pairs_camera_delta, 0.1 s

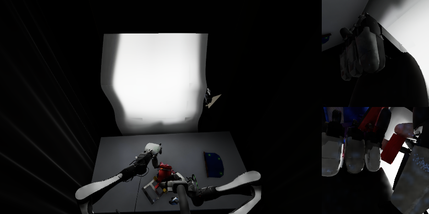R 11 469 950, -97 -16 18, -17 -5 -98, 34, tips 30 106 76, 33 45 81, 25 75 10, 40 75 -2, 55 74 -17. L -16 360 1060, 73 56 40, 15 -70 70, 83, tips 29 -130 72, 32 -21 77, 16 -73 11, 31 -72 -3, 44 -72 -18. Camera 1193, -2 -71 -71

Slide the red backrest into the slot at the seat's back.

R: position x=-19 y=+54 z=-29 rotation rx=-12.4 ry=-3.4 rz=+3.1 grip=-2 | L: position x=+0 y=+0 z=+0 grip=+6 thumb thumb_x=+0 thumb_y=+1 thumb_z=+0 index index_x=+0 index_y=+0 index_z=+0 ring ring_x=+0 ring_y=+0 ring_z=+0
